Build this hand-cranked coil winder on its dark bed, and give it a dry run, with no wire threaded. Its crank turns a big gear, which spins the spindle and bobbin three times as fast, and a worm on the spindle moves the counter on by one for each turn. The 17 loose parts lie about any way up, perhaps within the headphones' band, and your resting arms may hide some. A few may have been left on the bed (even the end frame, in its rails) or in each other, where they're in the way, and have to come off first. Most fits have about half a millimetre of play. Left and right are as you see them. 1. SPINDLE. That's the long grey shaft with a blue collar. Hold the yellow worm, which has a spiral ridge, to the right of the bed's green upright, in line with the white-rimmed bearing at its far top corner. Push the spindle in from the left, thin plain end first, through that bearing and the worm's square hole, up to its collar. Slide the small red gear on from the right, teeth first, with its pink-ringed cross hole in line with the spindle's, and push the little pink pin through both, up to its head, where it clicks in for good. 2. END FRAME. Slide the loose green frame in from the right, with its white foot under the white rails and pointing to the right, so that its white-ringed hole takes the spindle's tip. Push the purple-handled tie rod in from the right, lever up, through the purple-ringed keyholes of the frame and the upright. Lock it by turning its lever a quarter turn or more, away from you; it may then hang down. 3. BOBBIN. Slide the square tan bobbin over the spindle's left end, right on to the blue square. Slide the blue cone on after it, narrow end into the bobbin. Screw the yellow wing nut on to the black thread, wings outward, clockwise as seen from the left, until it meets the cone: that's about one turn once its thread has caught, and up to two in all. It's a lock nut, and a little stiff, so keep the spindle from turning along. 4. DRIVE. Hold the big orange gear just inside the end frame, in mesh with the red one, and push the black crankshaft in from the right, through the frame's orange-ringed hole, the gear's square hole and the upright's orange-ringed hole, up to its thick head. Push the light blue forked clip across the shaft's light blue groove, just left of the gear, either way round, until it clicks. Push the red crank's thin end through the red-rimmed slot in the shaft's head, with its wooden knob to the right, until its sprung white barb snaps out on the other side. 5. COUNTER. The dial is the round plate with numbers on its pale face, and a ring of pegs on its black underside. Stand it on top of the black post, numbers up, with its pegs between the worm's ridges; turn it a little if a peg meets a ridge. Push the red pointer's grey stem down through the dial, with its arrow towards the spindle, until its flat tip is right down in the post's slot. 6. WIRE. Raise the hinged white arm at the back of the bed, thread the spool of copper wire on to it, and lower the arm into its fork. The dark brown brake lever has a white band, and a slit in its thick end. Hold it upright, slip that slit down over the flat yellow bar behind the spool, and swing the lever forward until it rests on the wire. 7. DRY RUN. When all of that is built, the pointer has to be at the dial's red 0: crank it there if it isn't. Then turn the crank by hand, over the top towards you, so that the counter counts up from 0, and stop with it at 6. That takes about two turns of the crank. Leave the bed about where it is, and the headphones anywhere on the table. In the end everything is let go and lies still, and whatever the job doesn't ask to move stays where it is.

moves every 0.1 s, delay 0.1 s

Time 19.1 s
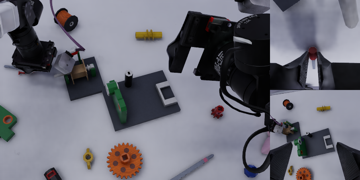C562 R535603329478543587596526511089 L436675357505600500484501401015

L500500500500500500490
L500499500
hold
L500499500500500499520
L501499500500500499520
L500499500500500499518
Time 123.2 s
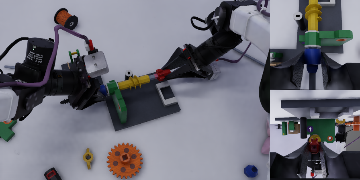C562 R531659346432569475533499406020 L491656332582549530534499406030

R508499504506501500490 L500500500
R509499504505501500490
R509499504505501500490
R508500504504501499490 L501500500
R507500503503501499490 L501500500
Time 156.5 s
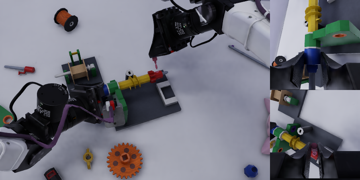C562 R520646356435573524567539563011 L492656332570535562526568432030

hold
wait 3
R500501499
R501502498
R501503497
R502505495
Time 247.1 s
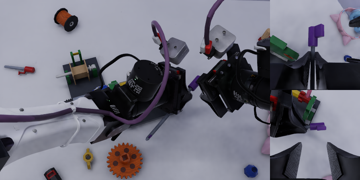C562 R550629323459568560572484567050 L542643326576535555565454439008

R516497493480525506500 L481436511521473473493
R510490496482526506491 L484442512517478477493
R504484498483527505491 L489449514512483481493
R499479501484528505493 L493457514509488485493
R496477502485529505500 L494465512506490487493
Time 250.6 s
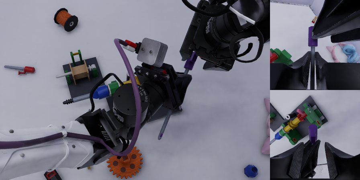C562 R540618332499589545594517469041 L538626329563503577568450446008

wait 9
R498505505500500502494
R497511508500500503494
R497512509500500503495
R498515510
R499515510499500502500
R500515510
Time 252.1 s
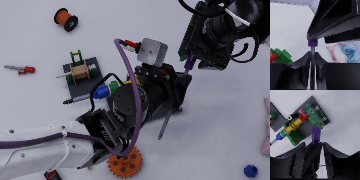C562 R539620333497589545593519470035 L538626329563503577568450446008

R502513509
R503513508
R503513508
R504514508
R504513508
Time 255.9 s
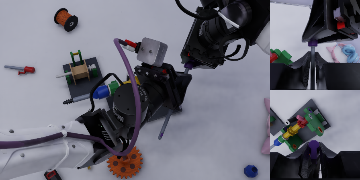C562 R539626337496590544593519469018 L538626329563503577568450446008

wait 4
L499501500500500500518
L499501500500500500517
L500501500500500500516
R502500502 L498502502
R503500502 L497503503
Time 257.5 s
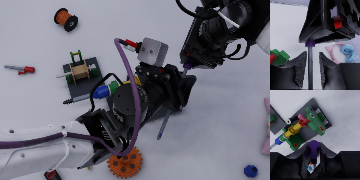C562 R539626337495590544593520470018 L538626328564502576567450445024

L499503501
L499503500
L499503500
L499502500
L500503500
L500502500
L500502500
L500502500
L500502500
L500502500
L500502500
L500502500
L500502499
L500502499
L500502500
L499502500
L500502500
L500502499
L500502499
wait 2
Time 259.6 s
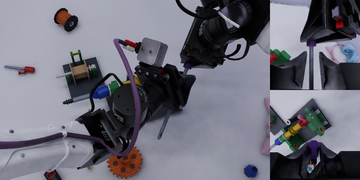C562 R539626337495590544593520469018 L538626329564503577567450446024

hold
hold
R505501514499506502490 L493500491
R509501528498511504490 L486500482
R509502528498511504490 L486498483
R513509532495513504490 L486484482502499497500
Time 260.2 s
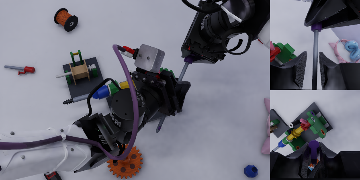C562 R540624342495588546591523466018 L535632326564508577569451447024

R515515529492514504490 L488471484504499494500
R515512533493515506490 L486473483504499494500
R521513537494518506490 L491475486503500494500
R524513541495520507490 L499476488503502494500
R523512543497520507490 L505477490503503494500
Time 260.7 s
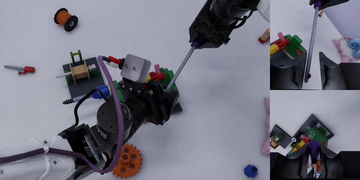C562 R547627352499592539584522450018 L529632323560508579572452450024

R525512546499521508490 L507479489503504495500
R526513549501523509490 L508479487502505495500
R528511553504524509490 L509479486502506495500
R531513555505525509490 L511479485502507494500
R531515552504525510490 L511483485501508495500
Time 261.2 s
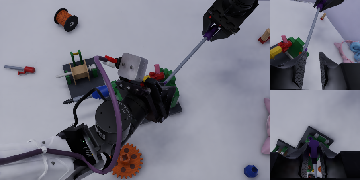C562 R557632364502594533571522433018 L529630322560506580572452450025

R531523536498521508490 L502490497501502497500
R520522520496514506490 L495496507
R519529510492512506490 L494498508501496500500
R520533505490512506490 L494499508500496500500
R524536506489513506490 L495499508500496500500
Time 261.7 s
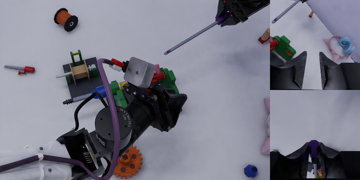C562 R569637377504593536552529420018 L532626317566503575566450444025

R527546500486513505490 L495499507500497500500
R524552492483512505490 L497499505
R515549484483508504490 L498499503
R508546479483505504490
R503544474483503503490
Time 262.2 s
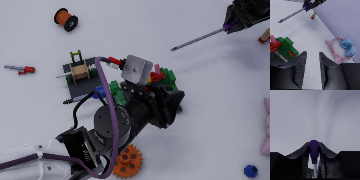C562 R578649380505596526540522411018 L531626319564503576567450446025

R502545473482503503490
R502537477485503502490
R503534479486503502490
R503533477486503502490
R504533477486502502490
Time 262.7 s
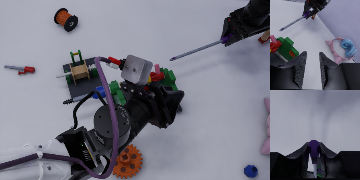C562 R578657375504599516538513409018 L531626319564503577568450446025

R503531479487502502490
R503529480488502502490
R503527480489502502490
R503527480489502502490
R503525481489502502490
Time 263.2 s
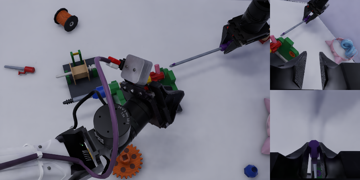C562 R579662372504599510538507408018 L531626319564503577568450446025

R503522483490502502490
R502522483490502502490
R502522483490502502490
R502522483490502502490
R502520484491502502490
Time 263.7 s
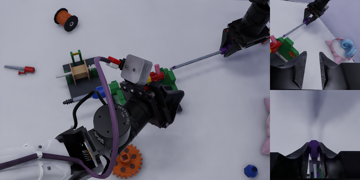C562 R579664370504600508537506407018 L531626319564503577568450446025

R501520484491502502490
R501519485491502502490
R501517486492502502490
R501515487492502502490
R501511489493501501490
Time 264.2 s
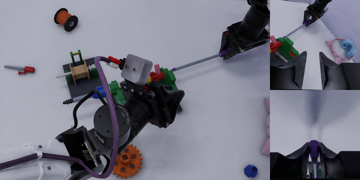C562 R579667369504600504536503407018 L531626319564503577568450446025

R500505493496500501490
R499500496
R499496499
R499496499
R499496500
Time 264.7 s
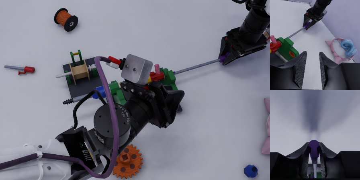C562 R579670367502600500535499406018 L531626319564503577568450446025

R500496500
R500496501
R500496501
R500496501
R500496501
R500496501
R500497501
R500497501
R500497501
R500497501
R500497501
R500497501
R497497500501501499490
R495497499
R493497498500502498490
R492498498500503498490
R492500499500503498490
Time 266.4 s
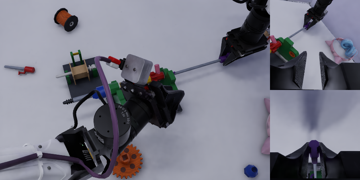C562 R579669366502600499534499406018 L531626319564503577568450446025

R493501499
R495501500
R497501501
R498500501
R498500501
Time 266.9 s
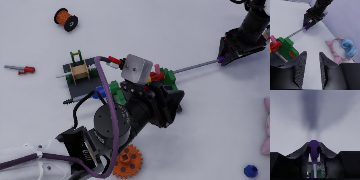C562 R578669366502600499533498406018 L531626319564503577568450446025

R498500501
hold
hold
hold
hold
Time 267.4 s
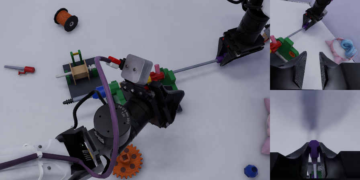C562 R577669366504600499532498405018 L531626319564503577568450446025

hold
R499501500
R497501499
R496501499
R495501499501500500490
R495501501
R496501502
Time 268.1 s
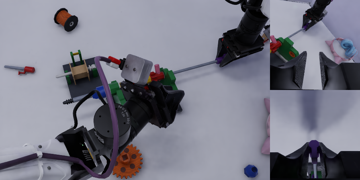C562 R577669365504600498532497405018 L531626319564503577568450446025

R498500504
R499501503
R499501503
R499501503
R499501502
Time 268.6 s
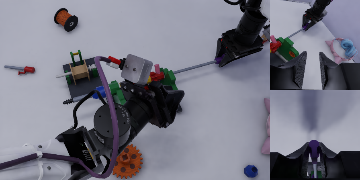C562 R576669365504600499532498405018 L531626319564503577568450446025

R499501502
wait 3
R498501499
R497501499
R495500498
R495500497
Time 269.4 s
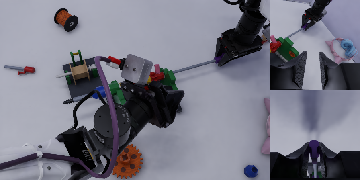C562 R576669365504600500532498405018 L531626319564503577568450446025

R495500497
R495499497
R494498497
R492497496
R491497496
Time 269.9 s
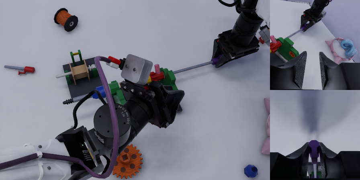C562 R574670365505600499532498405018 L531626319564503577568450446025

R491498496
R491498496
R492498496
R492498496
R492498496
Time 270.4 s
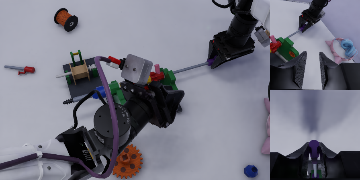C562 R570670364505600500533498405018 L531626319564503577568450446025

R494498497
R497498498
R499498499
R500498499
R500498499
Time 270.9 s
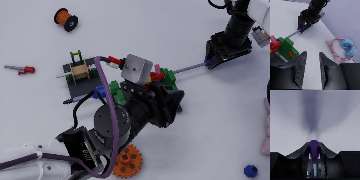C562 R568670363505600500533498405018 L531626319564503577568450446025

R500498499
R500498499
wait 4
L504509498501501508519
L507517496502502516519
L509525494503503524514
L509533491504504529500
L508541488503505533500
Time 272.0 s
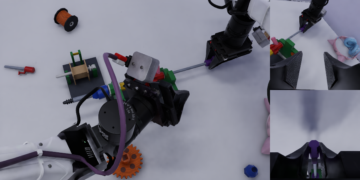C562 R568669363505600500532498405018 L532626320564507576571457444043

L506546487503506535500
L503548487503506537500
L500549487504507537500
L498548486504507538500
L497546486504508537500
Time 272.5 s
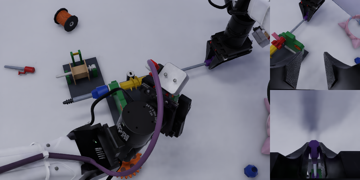C562 R568669363505600500532498405018 L535634316565524572576484437043

L495544485504509537500
L493542485505510536500
L491541484505510536500
L490539484505511536500
L489536484505511536500
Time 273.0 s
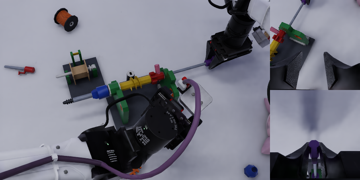C562 R568669363505600500532498405018 L534642312561542567569513429043

L488534484505512536500
L486533484505512536500
L484532484505513536500
L482531484505514535500
L481529484505514535500
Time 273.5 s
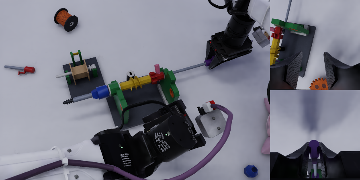C562 R568669363505600500532498405018 L532647307554557562550537422043

L481526484505515535500
L481524484504515535500
L480523484504516535500
L478522484504516535500
L477521484504517535500
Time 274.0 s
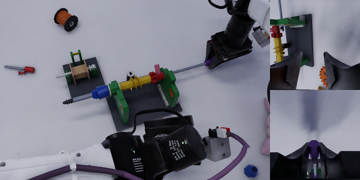C562 R568669363505600500532498405018 L528649302545569557523552418043

L477519484504517535500
L477517485504517534500
L476515486504518534500
L475514486504518534500
L475513486503519535500
